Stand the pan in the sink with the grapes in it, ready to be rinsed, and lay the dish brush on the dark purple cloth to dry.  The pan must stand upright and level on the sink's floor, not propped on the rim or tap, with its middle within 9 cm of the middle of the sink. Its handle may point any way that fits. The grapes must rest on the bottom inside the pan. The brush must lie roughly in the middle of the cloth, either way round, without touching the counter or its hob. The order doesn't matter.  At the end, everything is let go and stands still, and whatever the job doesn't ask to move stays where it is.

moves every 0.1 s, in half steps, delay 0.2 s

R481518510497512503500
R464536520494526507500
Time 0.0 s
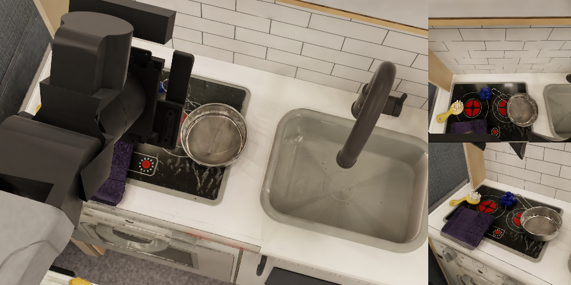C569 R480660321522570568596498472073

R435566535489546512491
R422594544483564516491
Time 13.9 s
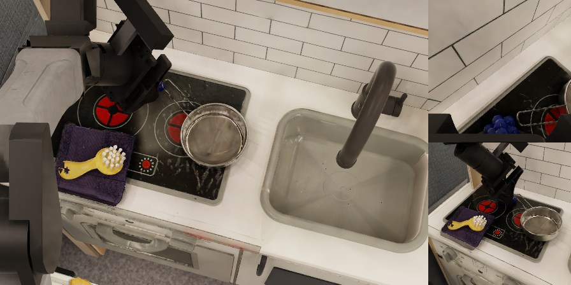C569 R474711351556575536557497418040

R501498498500500500461
hold
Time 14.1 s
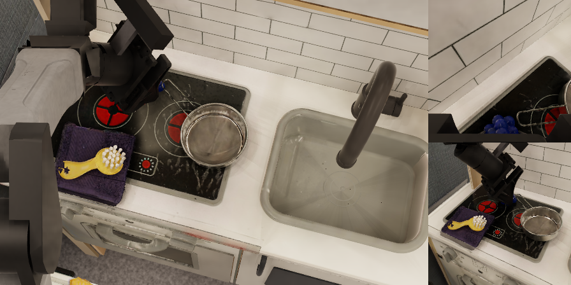C569 R474711351556575536557497418040

R495480478
R489462456
R481436431
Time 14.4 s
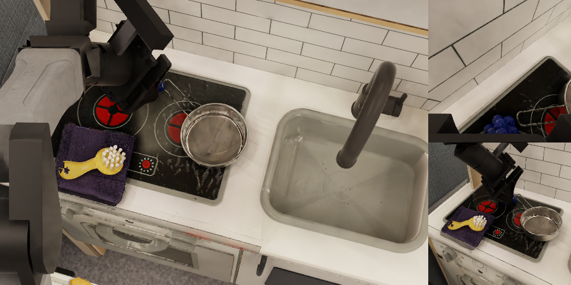C569 R474711351556575536557497418040

R473412421
R495400431506504502490
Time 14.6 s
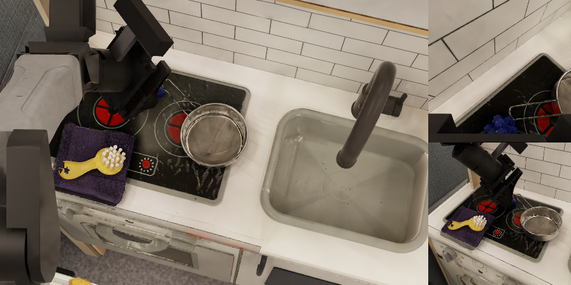C569 R474711349556575535556496418040

R517402436506508502490
R560434452503514503490
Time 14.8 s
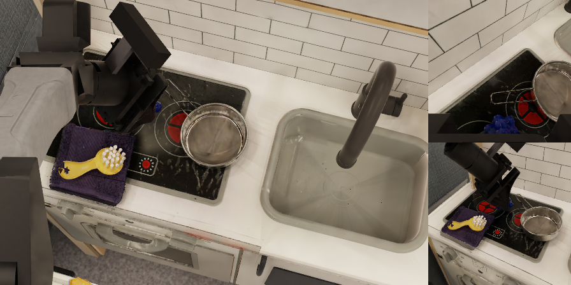C569 R473705339556576533556495418040

R591466460499518504490
R611498471497520505490
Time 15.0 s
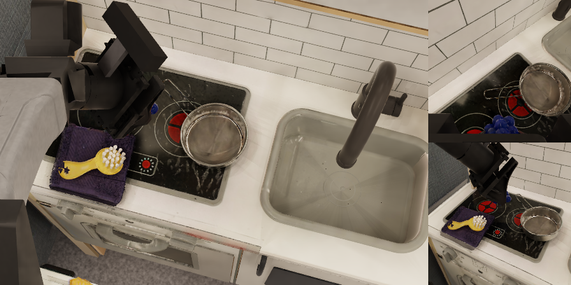C569 R473699336556575535556496417040

R608512483494514507490
R590518497497508505490
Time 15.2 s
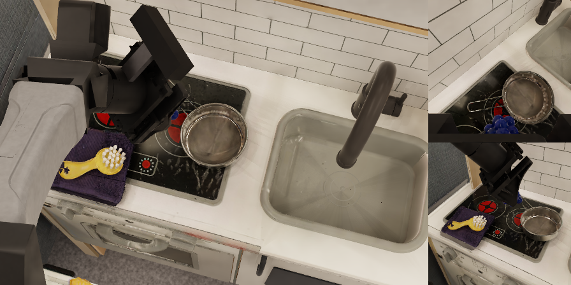C569 R483696332558576530548498412040

R577522512498504506490
R547506527506500502490
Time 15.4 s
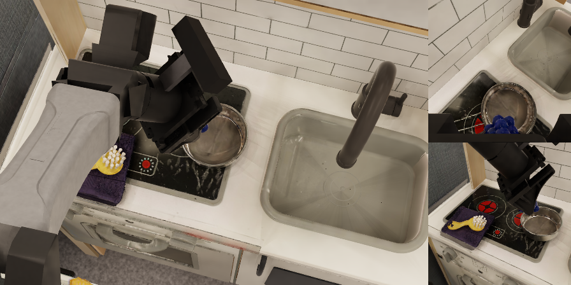C569 R493698328558578523542496409040

R525486538511496499490
R510474542513494497490
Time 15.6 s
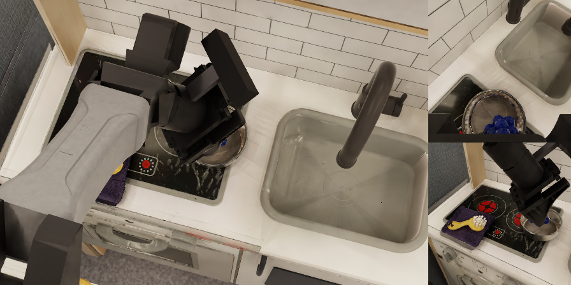C569 R498702325556581518539493408040

R504474540514494495490
R505476536512494495490
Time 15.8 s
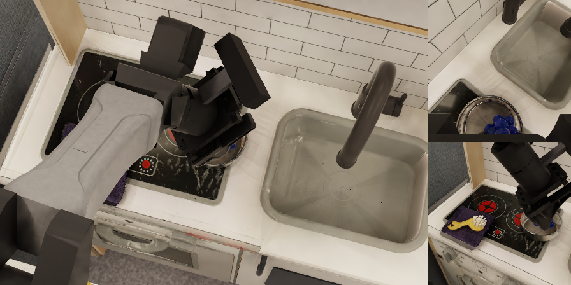C569 R500702325556581517538493408040

R504478532509494496490
R503480530509496496490
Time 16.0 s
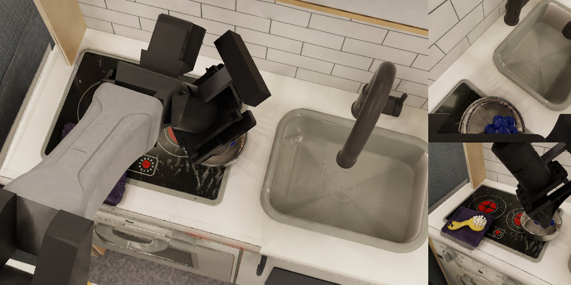C569 R500702326556581518539494408040

R500486523507498498490
R497496510
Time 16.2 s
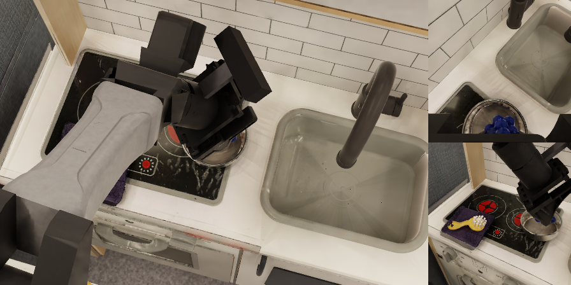C569 R501701328556580521540496408040

hold
R501504496
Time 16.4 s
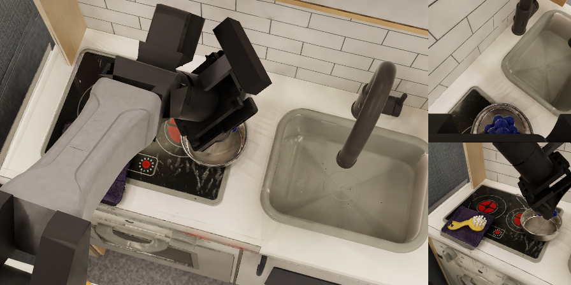C569 R501699330557579523540498409040

R501504496
R501502496
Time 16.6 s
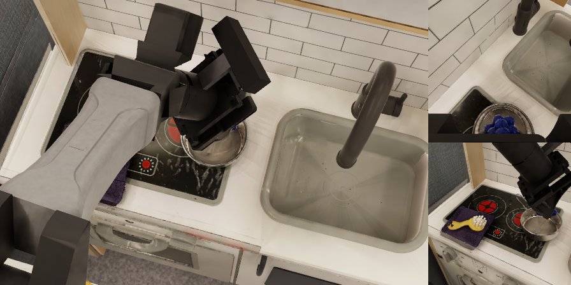C569 R501699331557579524541498409040

hold
hold
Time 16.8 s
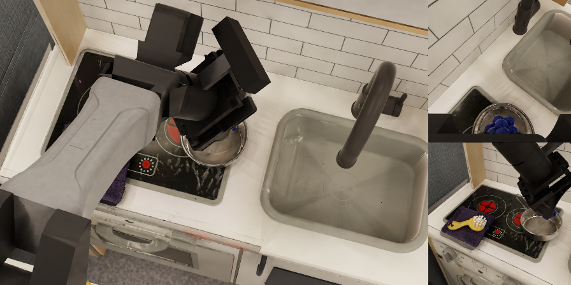C569 R501699330557579523541498409040

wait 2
R499516498
R498530499
R498538499
R499542498
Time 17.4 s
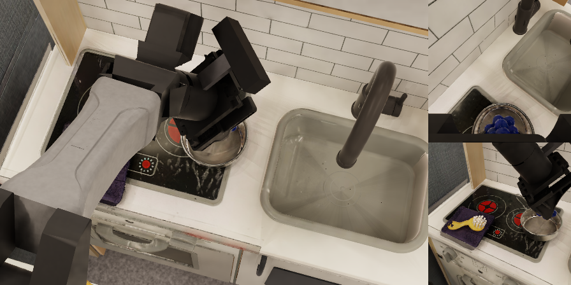C569 R501700331557579523541498409040

R498540493
R497534495
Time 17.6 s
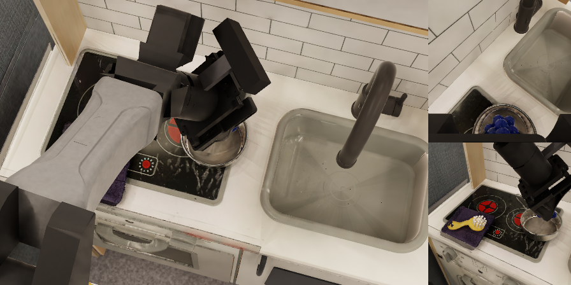C569 R501701331557579523541497409040

R497532497
R499530498
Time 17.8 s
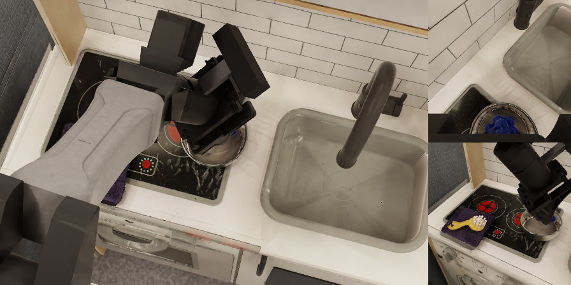C569 R501704331557579522541497409040

R497532497
R497530495
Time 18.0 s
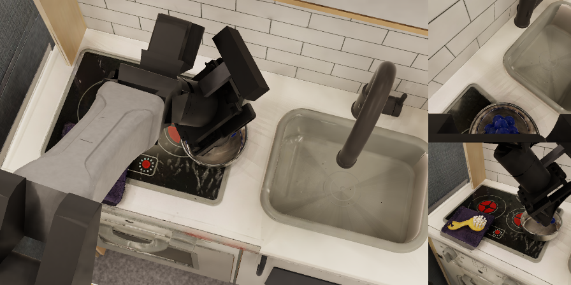C569 R501706331557579523541497409040

R497524495
R497518495
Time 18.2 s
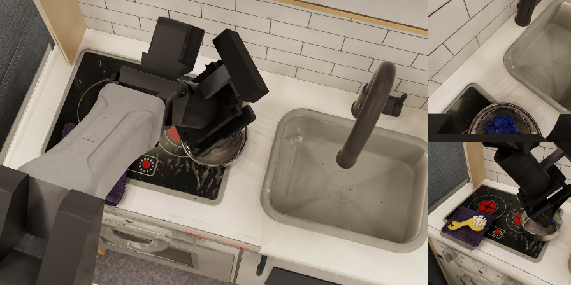C569 R501707331557579523541497409040

R497514495500500500515
R495514495500500500515
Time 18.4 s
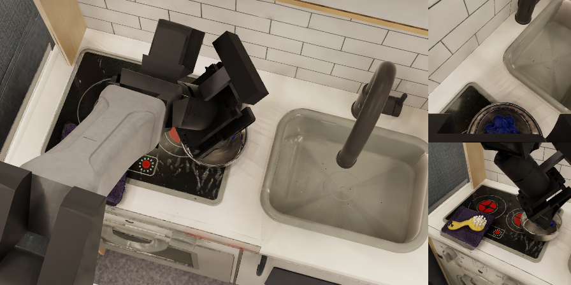C569 R501708331557579523541497409040

R496514493500500500514
R496514493
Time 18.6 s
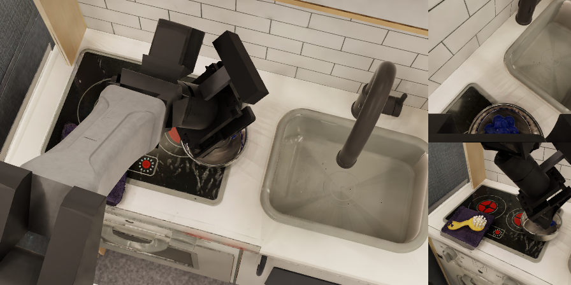C569 R501708331557579523541498409046

R496512493
R499504498
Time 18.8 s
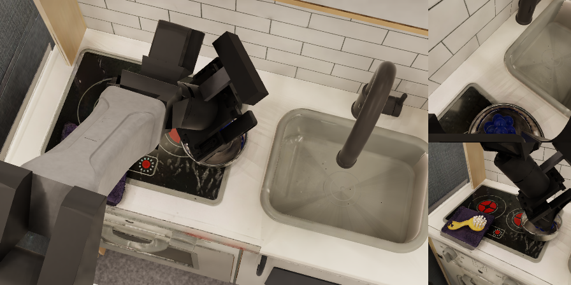C569 R501709331557579523541498409054

hold
hold
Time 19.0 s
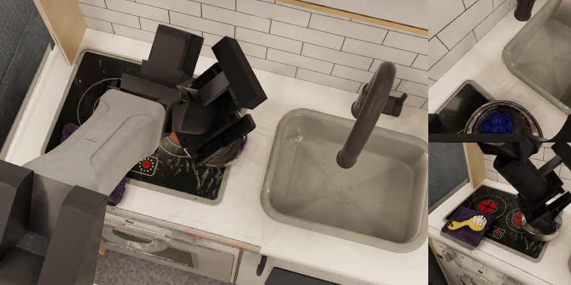C569 R501710330557579523541497409053

hold
hold
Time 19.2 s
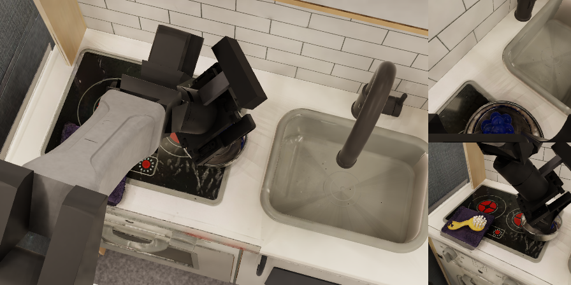C569 R501710330557579523541497409053

hold
hold
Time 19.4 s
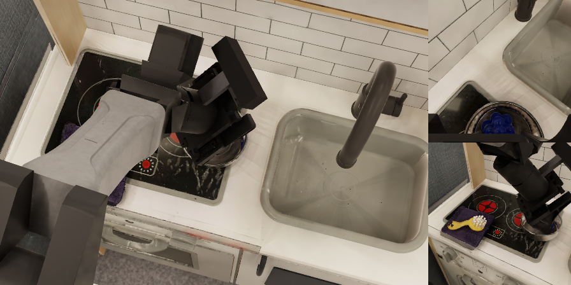C569 R501710330557579523541497409053

R493472496
R486444492
R482428475500516508493
R487414463502534515493
R496428453502556523485
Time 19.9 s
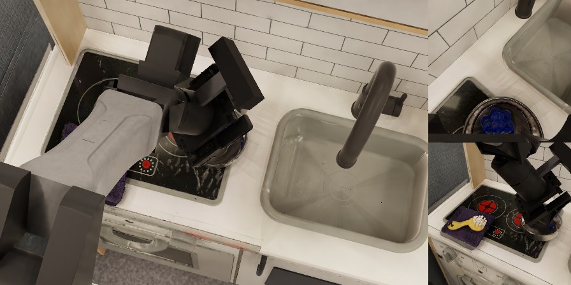C569 R499709329556580522541496409051

R495452439500568533493
R493478430495568534487
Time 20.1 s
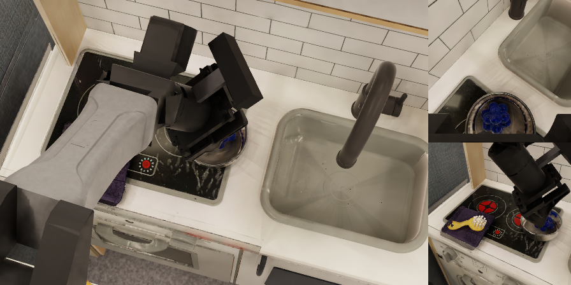C569 R498703328555582519535498406041

R492492430493562533500
R488494451494542523495
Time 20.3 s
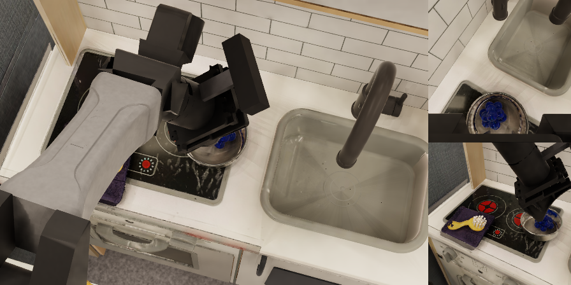C569 R498700325552585512520502402031

R491494473498526516500
R495492488500514508500
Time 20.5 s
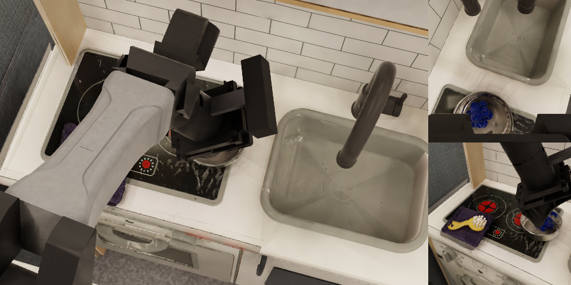C569 R497699320547588503505501400026

R499490496501508504500
R503490497501506502500
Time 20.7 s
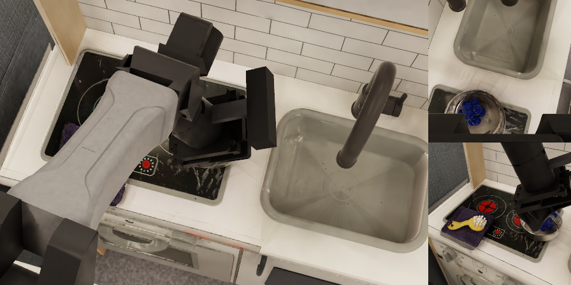C569 R496700318544590500500500400028

R504490499
R504490499
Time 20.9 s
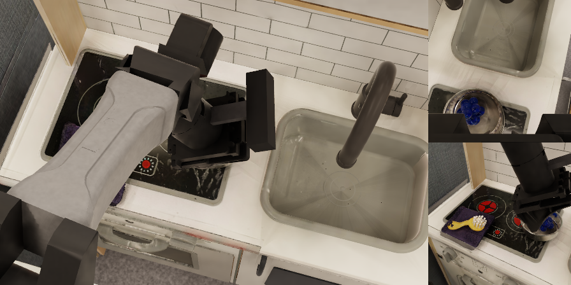C569 R496700318543590499499500400028

R504492501
R502496501
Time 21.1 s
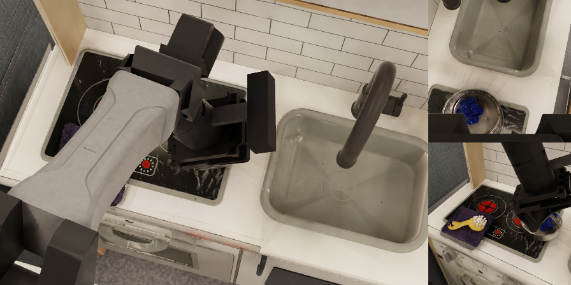C569 R496699318542591499498500400028

hold
hold
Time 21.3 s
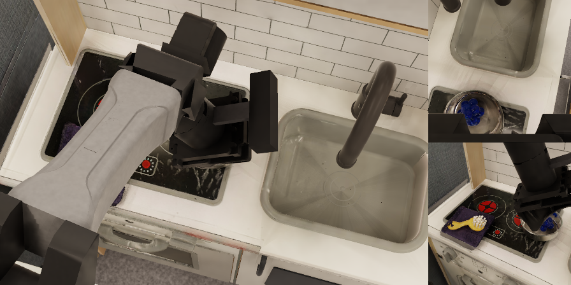C569 R496699318542591499497500400028

hold
hold
